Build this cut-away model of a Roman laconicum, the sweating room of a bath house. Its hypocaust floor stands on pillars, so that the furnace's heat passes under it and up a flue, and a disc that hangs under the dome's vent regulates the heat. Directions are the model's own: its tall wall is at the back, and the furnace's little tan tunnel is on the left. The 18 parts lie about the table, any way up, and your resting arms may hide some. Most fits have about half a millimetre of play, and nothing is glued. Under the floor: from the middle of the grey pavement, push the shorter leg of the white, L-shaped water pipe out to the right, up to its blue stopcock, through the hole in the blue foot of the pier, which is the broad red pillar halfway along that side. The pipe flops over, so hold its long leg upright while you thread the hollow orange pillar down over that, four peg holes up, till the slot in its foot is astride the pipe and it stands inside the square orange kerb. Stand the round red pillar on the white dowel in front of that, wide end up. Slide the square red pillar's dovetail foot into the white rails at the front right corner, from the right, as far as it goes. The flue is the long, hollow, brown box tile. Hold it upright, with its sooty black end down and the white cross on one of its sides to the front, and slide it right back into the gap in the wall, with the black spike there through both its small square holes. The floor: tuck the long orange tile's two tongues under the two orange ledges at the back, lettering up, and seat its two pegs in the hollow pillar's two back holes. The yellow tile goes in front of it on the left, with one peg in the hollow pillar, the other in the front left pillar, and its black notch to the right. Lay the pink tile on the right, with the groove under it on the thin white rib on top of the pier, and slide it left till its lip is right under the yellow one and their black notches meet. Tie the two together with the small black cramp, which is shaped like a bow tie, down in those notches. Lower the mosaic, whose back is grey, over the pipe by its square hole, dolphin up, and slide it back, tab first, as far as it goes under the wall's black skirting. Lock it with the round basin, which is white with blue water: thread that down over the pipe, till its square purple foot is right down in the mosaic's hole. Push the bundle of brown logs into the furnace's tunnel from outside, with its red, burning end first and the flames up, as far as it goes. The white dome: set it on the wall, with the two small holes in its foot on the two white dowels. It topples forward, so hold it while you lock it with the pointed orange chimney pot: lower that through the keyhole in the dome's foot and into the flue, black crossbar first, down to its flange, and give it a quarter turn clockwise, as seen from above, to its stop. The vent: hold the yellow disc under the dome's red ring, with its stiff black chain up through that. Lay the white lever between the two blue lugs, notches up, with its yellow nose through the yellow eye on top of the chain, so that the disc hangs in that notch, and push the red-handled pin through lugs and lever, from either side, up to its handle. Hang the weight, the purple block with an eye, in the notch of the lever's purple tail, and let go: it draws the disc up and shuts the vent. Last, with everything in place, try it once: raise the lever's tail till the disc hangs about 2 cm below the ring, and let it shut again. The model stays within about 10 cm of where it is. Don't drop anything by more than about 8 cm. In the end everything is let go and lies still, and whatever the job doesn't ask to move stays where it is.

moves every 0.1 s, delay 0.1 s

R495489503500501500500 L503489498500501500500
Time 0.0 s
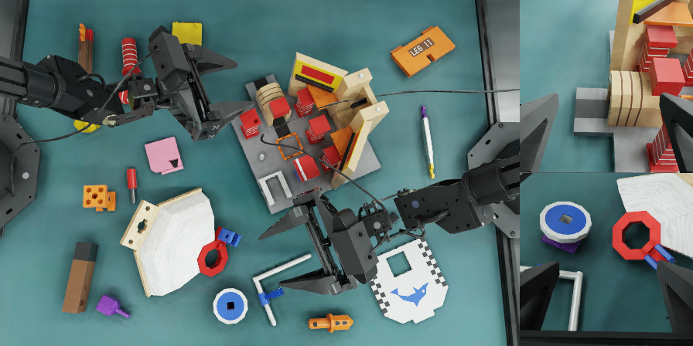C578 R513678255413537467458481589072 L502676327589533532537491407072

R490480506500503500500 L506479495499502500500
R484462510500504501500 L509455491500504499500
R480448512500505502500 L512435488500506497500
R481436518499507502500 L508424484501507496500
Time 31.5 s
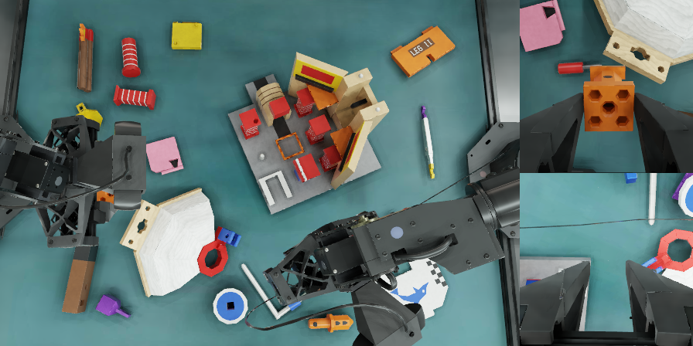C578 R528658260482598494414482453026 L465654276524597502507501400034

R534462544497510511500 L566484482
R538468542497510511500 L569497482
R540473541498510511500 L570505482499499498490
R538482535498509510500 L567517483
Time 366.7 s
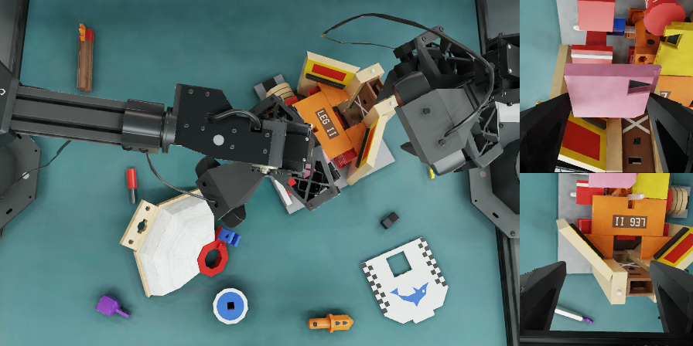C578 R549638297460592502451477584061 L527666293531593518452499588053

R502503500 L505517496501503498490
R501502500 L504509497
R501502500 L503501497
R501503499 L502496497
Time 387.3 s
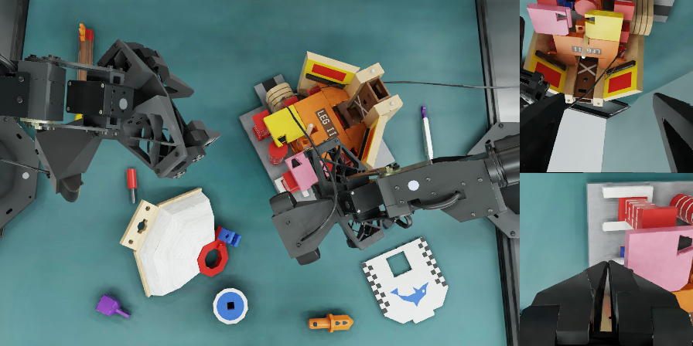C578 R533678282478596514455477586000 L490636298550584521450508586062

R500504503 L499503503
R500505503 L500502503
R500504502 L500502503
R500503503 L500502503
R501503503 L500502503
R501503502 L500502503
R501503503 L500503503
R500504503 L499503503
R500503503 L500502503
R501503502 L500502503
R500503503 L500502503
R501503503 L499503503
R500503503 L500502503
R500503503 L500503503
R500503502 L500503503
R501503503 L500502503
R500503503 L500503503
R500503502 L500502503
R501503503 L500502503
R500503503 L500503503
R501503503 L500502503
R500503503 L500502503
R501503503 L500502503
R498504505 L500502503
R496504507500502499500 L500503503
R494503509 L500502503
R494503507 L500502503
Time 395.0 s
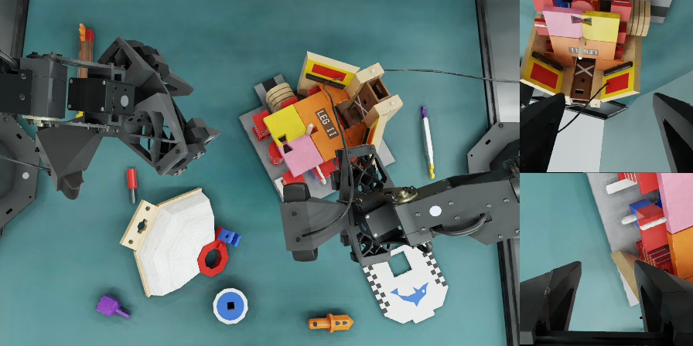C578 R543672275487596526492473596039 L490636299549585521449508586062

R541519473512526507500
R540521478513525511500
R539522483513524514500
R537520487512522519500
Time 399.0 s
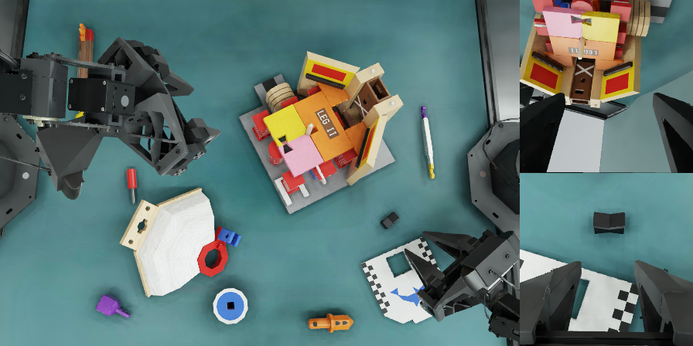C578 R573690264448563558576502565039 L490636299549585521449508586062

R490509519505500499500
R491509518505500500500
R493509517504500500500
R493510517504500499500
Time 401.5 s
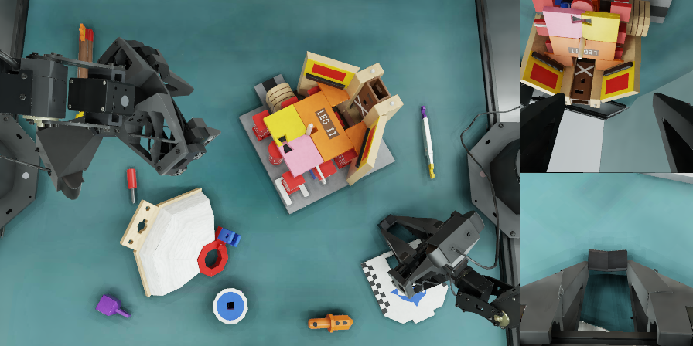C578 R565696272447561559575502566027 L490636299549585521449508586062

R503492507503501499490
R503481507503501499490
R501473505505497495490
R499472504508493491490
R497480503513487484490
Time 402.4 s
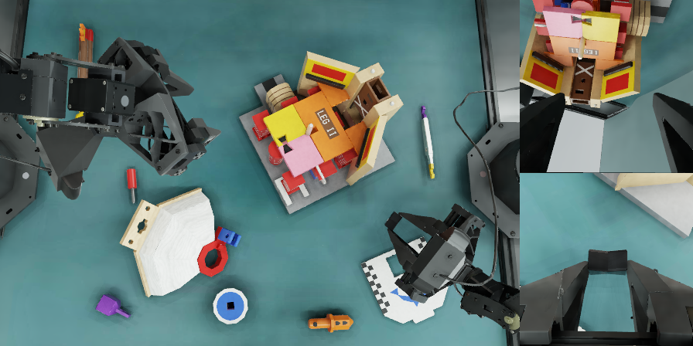C578 R564687272452565559544459580027 L490636299549585521449508586062

R492493502517478475490
R492492502516477475490
R492492501516477475490
R491492501515477475490
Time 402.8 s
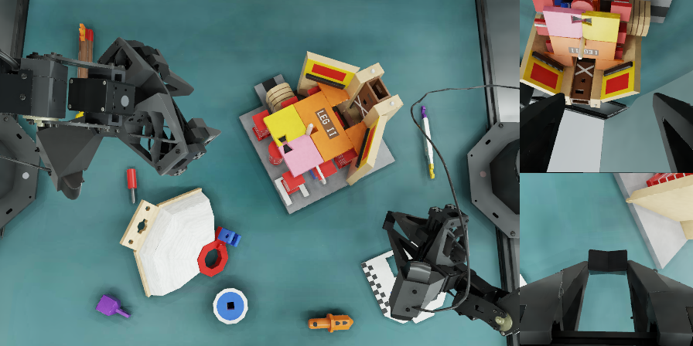C578 R562685272457568559499434575027 L490636299549585521449508586062

R491491501515477475490
R490492501514477475490
R490493501513476475490
R490493501512475475490
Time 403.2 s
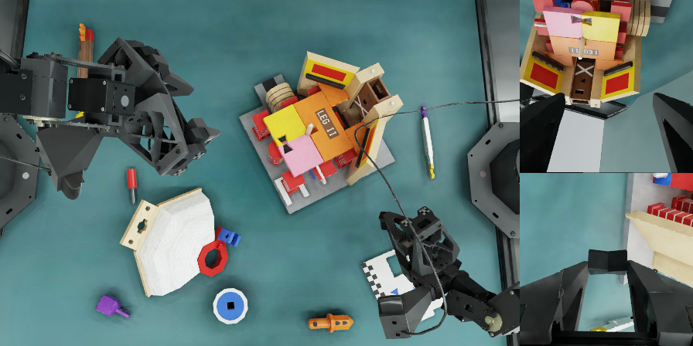C578 R560683272462571559453430554027 L490636299549585521449508586062

R490494501512475476490
R490495500511475476490
R490496500511474476490
R489499500510474476490
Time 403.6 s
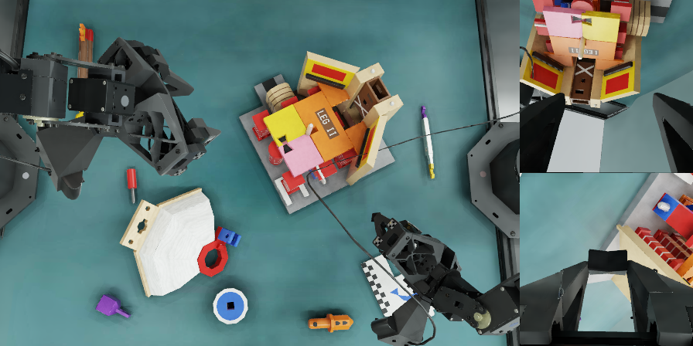C578 R558682272466575557419446522027 L490636299549585521449508586062

R490501500510474475490
R490504499510473475490
R491506500510473475490
R492509500509474477490
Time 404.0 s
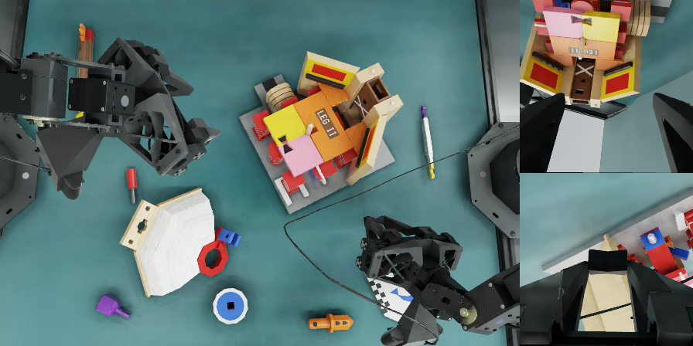C578 R555683271471578556404475484027 L490636299549585521449508586062

R492512500508476478490
R493516500505482483490
R494520500504488488490
R496522501502494493490
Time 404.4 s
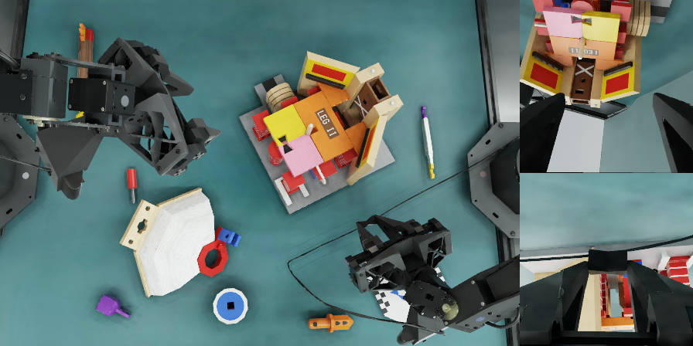C578 R553688271475580554409498460027 L490636299549585521449508586062

R497522501502497497490
R498514502
R499507503
R501504504
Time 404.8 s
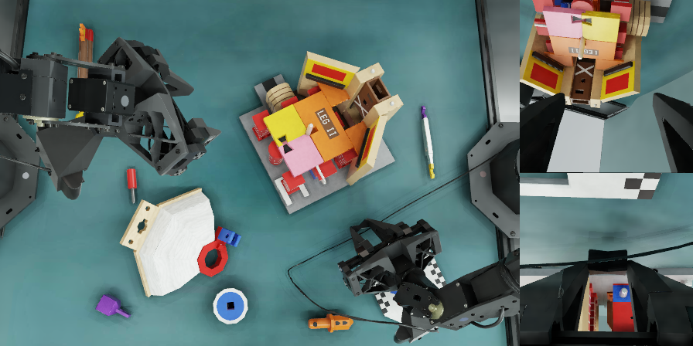C578 R552693270474581553410500457027 L490636299549585521449508586062

R501503504
R502502504
R502502504
R502502504
R501502504
R502502504
R502502504
R502502504
R501502504
R502502504
R501502504
R502502504
R501502504
R501502504
R501502504
R502502504
R502502504
R501502504
R501502503
R502502503
R501501504
R502501503
R502504504
R502506503
R502508503
R501507503
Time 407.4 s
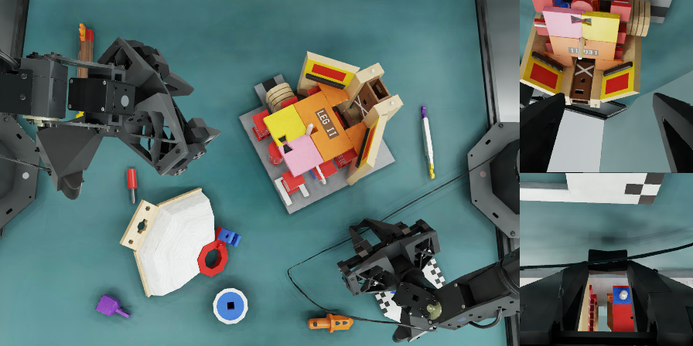C578 R552694270475580554410500457027 L490636299549585521449508586062

R502508503
R502508504502501498490
R502508504502501498490
R502507503
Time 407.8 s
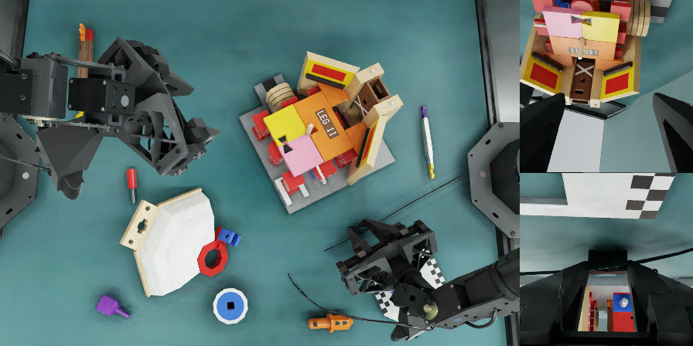C578 R552696271475580554410501457027 L490636299549585521449508586062

R500500500500500500490
hold
R500500500
R501499500
hold
R500499500500500500520
R500499500500500500520
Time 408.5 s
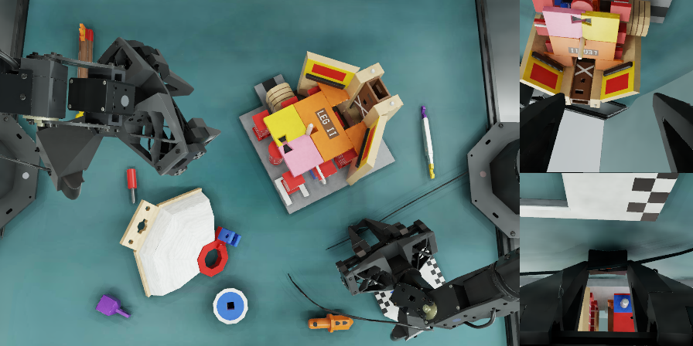C578 R552696271475580554410501457036 L490636299549585521449508586062

R501499500500500500516
hold
hold
hold
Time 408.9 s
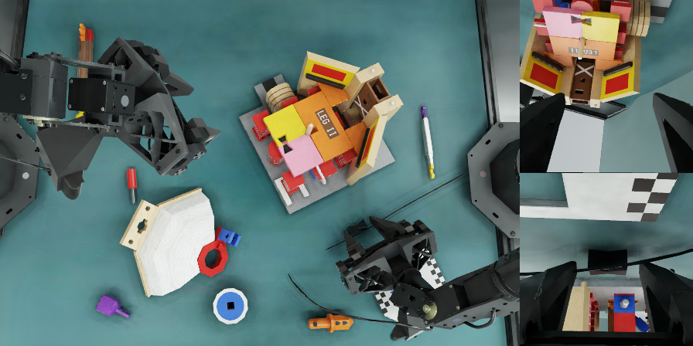C578 R552696271475580554410501457046 L490636299549585521449508586062

hold
R503491495
R505483490
R506473493496502496506
R504467497493505493506
R502469505483506487500
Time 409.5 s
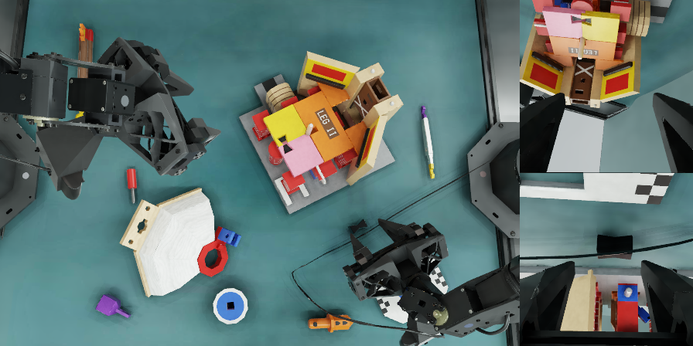C578 R555689268480583552409505458051 L490636299549585521449508586062

R502475512476507482500
R496480510469504485500
R491485504466501489500
R486489498469500497500
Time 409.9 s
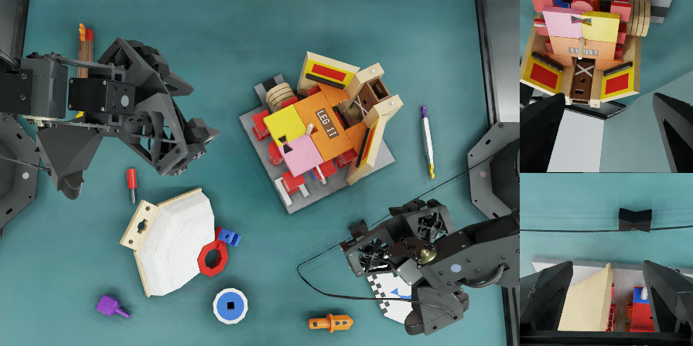C578 R556683272502597523410512457051 L490636299549585521449508586062

R483492497474500502500
R488502497484500503500
R492511497492501502500
R498511498
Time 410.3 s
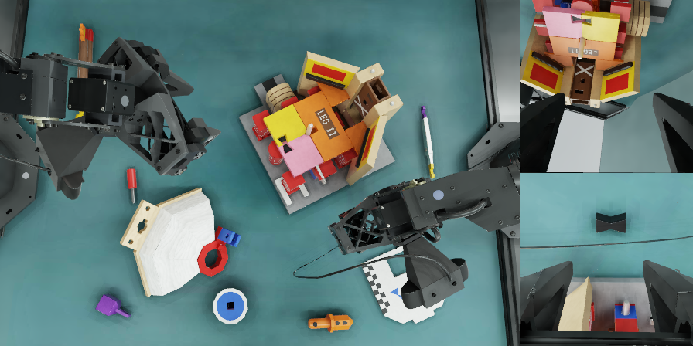C578 R552682271499600500410500456051 L490636299549585521449508586062

R500508500
R501505500
R501504500
R501505500
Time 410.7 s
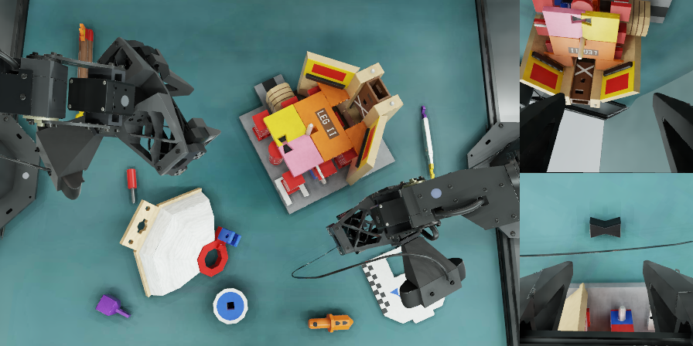C578 R552683271499600500410499455051 L490636299549585521449508586062

R501505500
R501505501
R501504500
R501504500
R501504500
R502505500
R501504501
R501504500
R500503500
R500504500
R500503500
R500504500
R500503500
R501504500
R501504500
R500504500
R501504501
R501504500
R500503501
R501504500
R501514500
R502522499
R502520499
R502519498500500498500
R502519499
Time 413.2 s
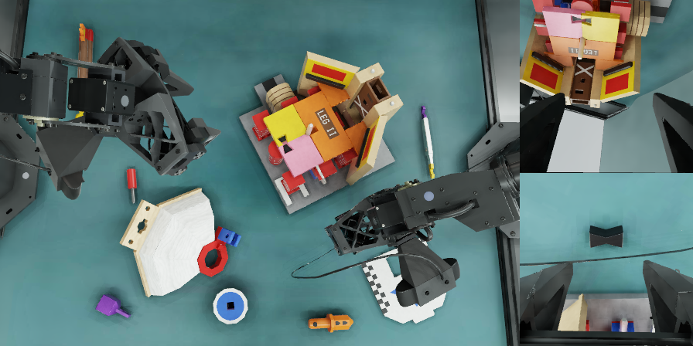C578 R552688271499600500411499455051 L490636299549585521449508586062

R502519499
R502515498
R503513498
R503513498
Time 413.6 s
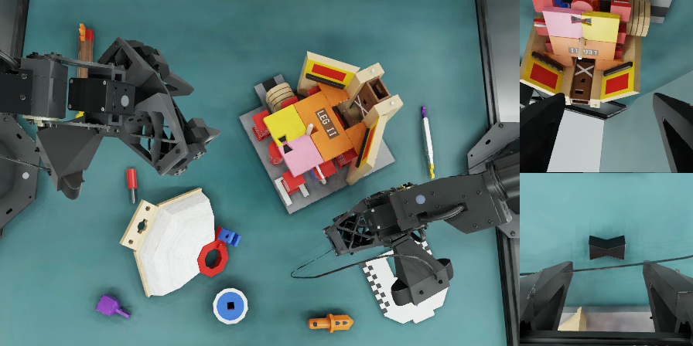C578 R552693271499600500411499455051 L490636299549585521449508586062

R503513498
R502512499
R501511499
R502511499
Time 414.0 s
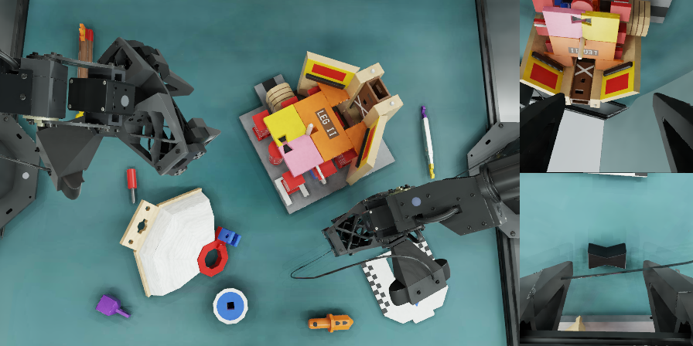C578 R552695271499600500411499455051 L490636299549585521449508586062

R503508499
R503506500
R502505499
R502505499
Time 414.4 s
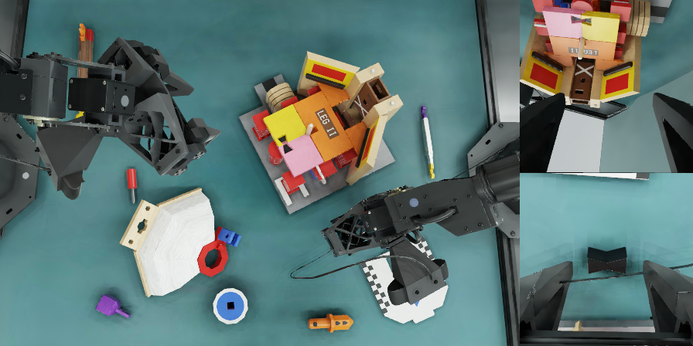C578 R552696271499600500411499455051 L490636299549585521449508586062

R503505499
R502504499
R502504499
R502504499
R502504499
R502504499
R502504499
R502504499
R502504499
R502504500
R502504499
R502504499
R503504499
R502503499
R502503499
R502503500
R502503499
R502503499
R501503500
R502503499
R501502500
R502502499500500499460
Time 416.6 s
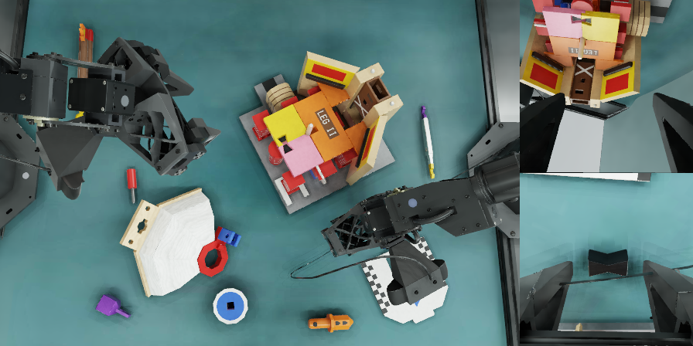C578 R552697271500600500411500455051 L490636299549585521449508586062

R501502499500500499460
R501502499500500499463
R501502500500501499474
R501503499500500499474
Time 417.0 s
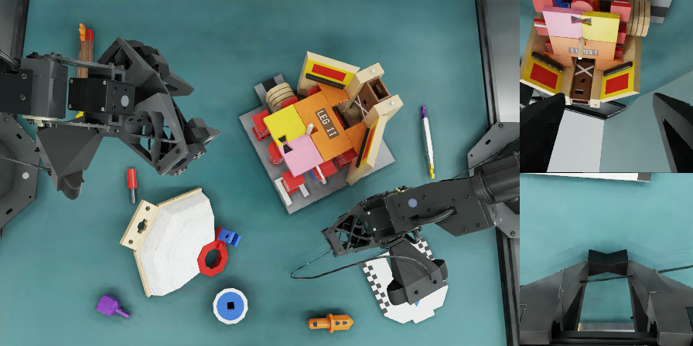C578 R552697271500600500411500455027 L490636299549585521449508586062

R501503500500501499474
R502503499
R501502499
R501502500
R502503499
R501502499
R501503500
R501503500
R501503500
R501502499
R501502499
R500502499
R501502499
R501503499
R501502499
R501502499
R501502499
R501502499
R501503499
R501503500
R501502499
R501502499
R501503500
R501502499
R501502500
R501503500
R501491499 L491497501500499499500
R501481499 L483493503500499498500
R497470499499502500490 L469489505499498496500
R492463499499504502490 L458487507499498495500
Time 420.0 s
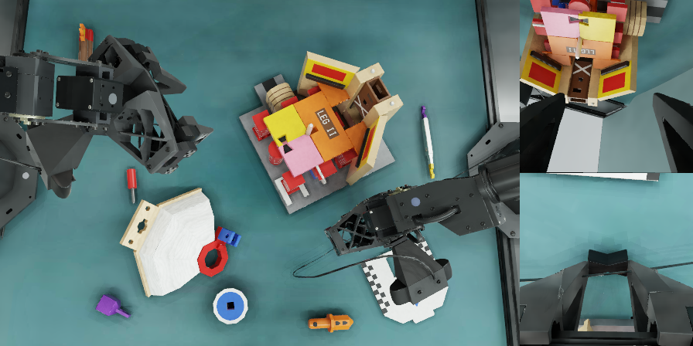C578 R554693271502600500410502456027 L485634299551584521449509586062

R485455503499511502490 L451489508500498494500
R478448506499518502490 L449493509500497495500
R475445513499525502490 L454498508500498496500
R473445517499529502490 L460501507499498496500
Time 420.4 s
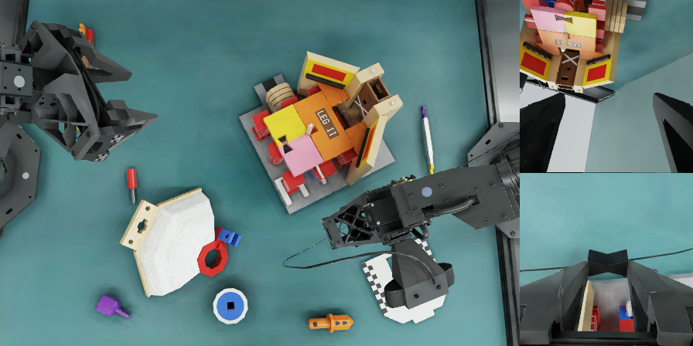C578 R549678273502600500404502473027 L468630302557579522448513584062

R472451521499534502490 L470505505500498498500
R470458523499537502490 L477506504500498499500
R468473527499538502490 L488507502
R466485528499539501490 L496506501
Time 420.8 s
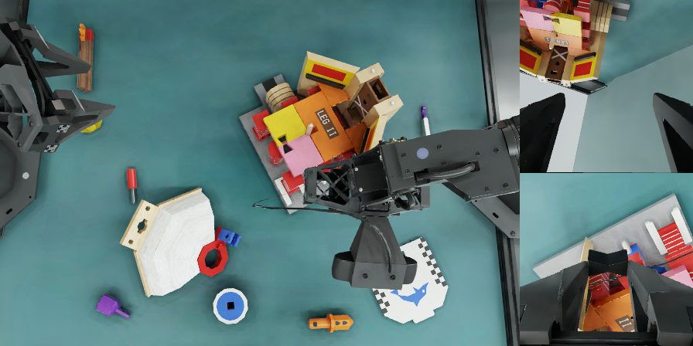C578 R540664280501600500402501518027 L459630303559577523447515583062

R466496531499539501490 L499506500
R465502532499540501490 L501505500
R465505534499540501490 L501504500
R467505535499539502490 L501504500
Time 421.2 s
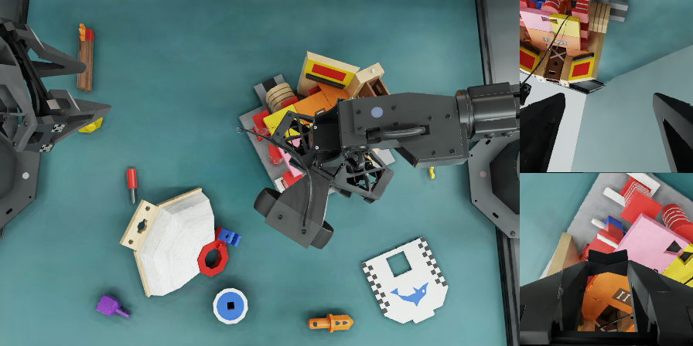C578 R529665290502600500422502563027 L458630303559577523447515583062

R472501533499535502490 L501504500
R476498531500532502490 L501504500
R482502522500521502490 L501504500
R488509513500512502490 L501505500
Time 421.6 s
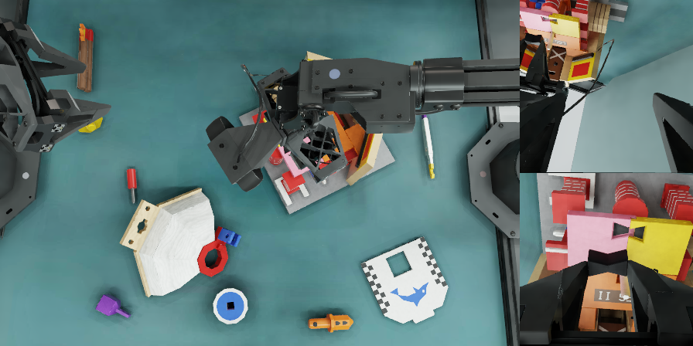C578 R522668300502600500452501588027 L458630303559577523447515583062

R491506506500505503490 L501504500
R494501503500502503490 L501504500
R497499503 L501504500
R498499502 L501505500
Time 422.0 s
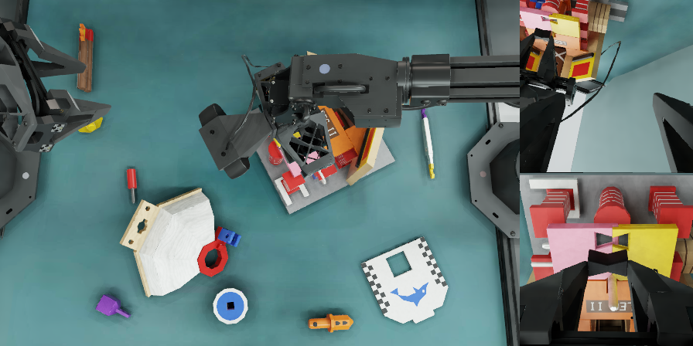C578 R520669301500600500455500589027 L458630303559577523447515583062

R499499503 L501505500
R498498503 L502504500
R498498502 L502504500
R498498502 L501504500
R498498503 L501504500
R498498503 L502504500
R498498502 L501504500
R498498502 L501505500
R499498502 L501504500
R499498501 L501504500
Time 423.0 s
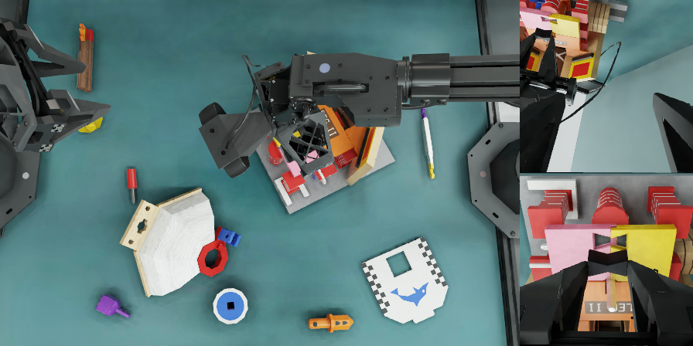C578 R520670301500600500455500589027 L458630303559577523447515583062

R499498501 L501504500
R499498500 L501504500
R499498500 L501505500
R498498501 L501504500
R499498501 L501505500
R499498500 L501504500
R498498500 L501504500
R498498500 L501504500
R499498501 L501504500
R499498501 L501505500
R498498500 L501504500
R499501500 L501504500
R499503500 L502504500
R499505501 L502504500
R500507501500499499490 L501504500
R500509501 L502504500
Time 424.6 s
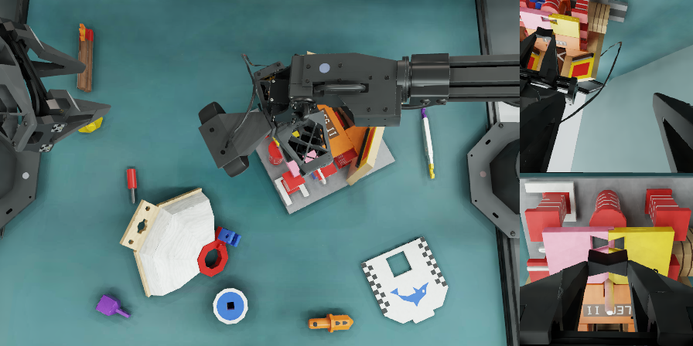C578 R520671302499600500455500589027 L458630303559577523447515583062

R500509501 L502504500
R501506501 L501505500
R500503501 L501504500
R501502502 L501504500
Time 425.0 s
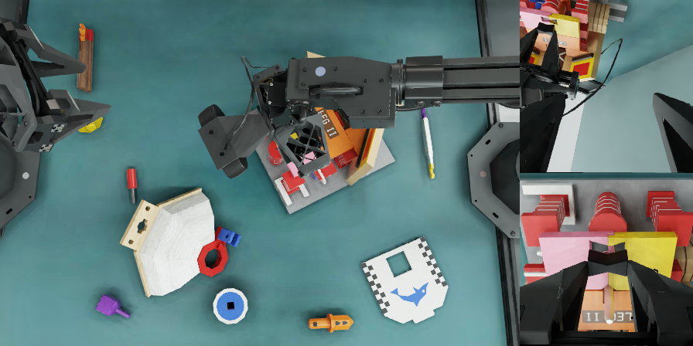C578 R520673302500600500455500589027 L458630303559577523447515583062

L502504500
L501504500
L501504500
L502505500
L501504500
L501504500
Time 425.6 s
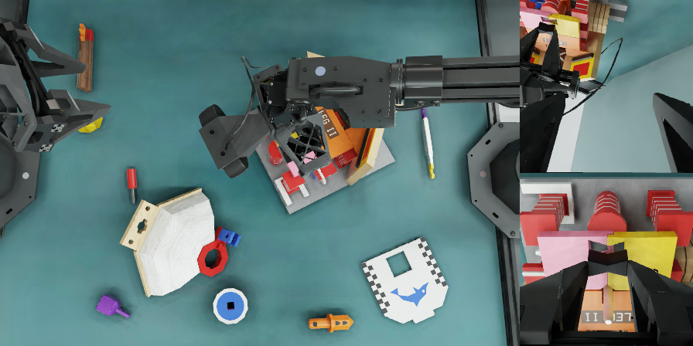C578 R520673302500600500455500589027 L458630303559577523447515583062

L501504500
L501504500
L501504500
L502504500
L502504500
L501505500
L501504500
L501504500
L501504500
L502504500
L501505500
L501504500
L502504500
L502504500
L501504500
L501504500
R500502499499499500490 L502505500
R500504497 L502504500
R500504497 L501504500
R500503498 L501504500
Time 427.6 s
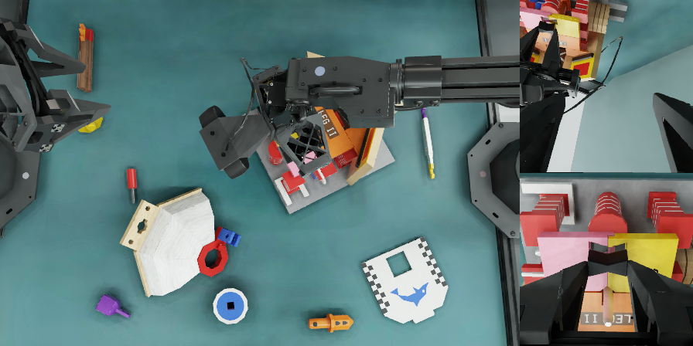C578 R520674302500600499454501589027 L458630303559577523447515583062

R500501498 L501504500
R500502498 L502504500
R500502498 L501504500
R500501498 L502504500
R500501498 L502504500
L501504500
L501504500
L501505500
L502504500
L501504500
L501505499
L501505500
L502504500
L502504500
L501504500
L501504500
L501504500
L501504500
L501505500
L501504500
L501504500
L501504500
L502504500
R501500500501499501490 L502504500
L502504500
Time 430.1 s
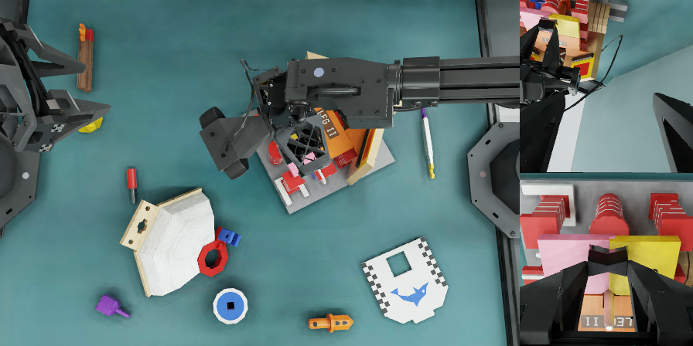C578 R520675302500600499454501589027 L458630303559577523447515583062

L502504500
R500497501 L501504500
R500497501 L501504500
R500497500 L501505500
R500497500 L501504500
R499497500 L501504500
R500496500 L501504500
R499496500 L501504500
R500496500 L501504500
R499496500 L502504500
R499496499 L501504500
R499496500 L501503500
R499496500 L501503500
R499496500 L501503500
R500496499 L501503500
R499496500 L501503500
R500496500 L501503500
R499496500 L501502500
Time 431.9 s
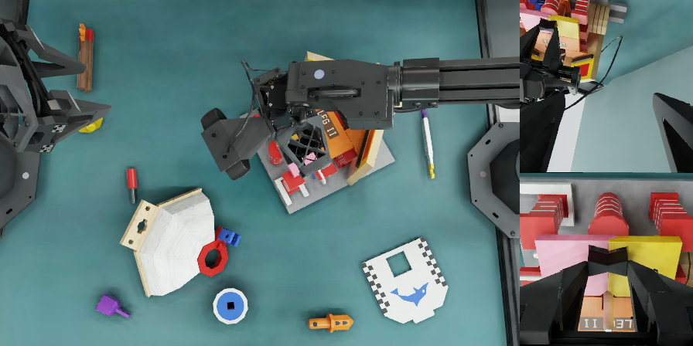C578 R520675302500600500454501589027 L458630303558578523447515583062

R499497500
R499496501
R499496500
R499496500
R499496500
R499496500
R499497500
R499498500
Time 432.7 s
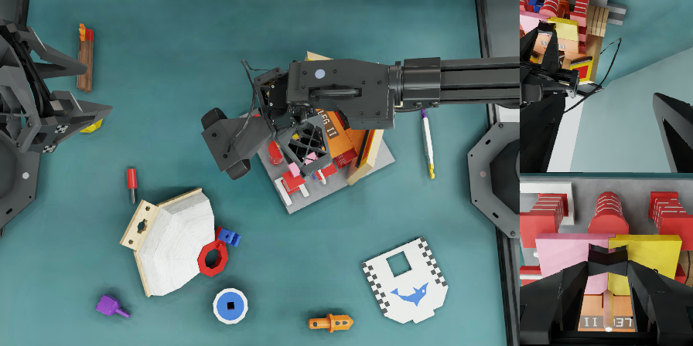C578 R520675302500600500454500589027 L458631303558578524446515583062

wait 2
R498501499
R497503499
R498505499
R500507500
R501508500
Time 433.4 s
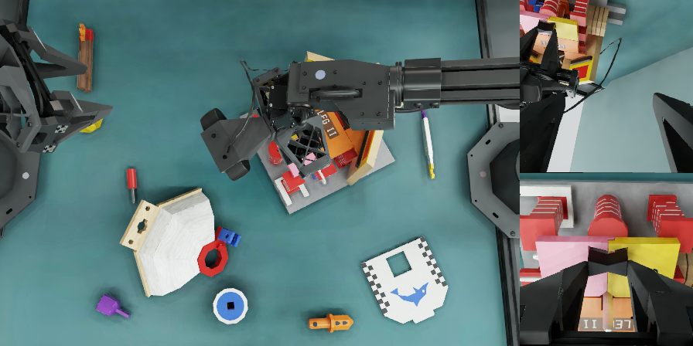C578 R519675302498600500453499588027 L458631303558578524446515583062

R502509500
R502510500
R502509500
R502509500
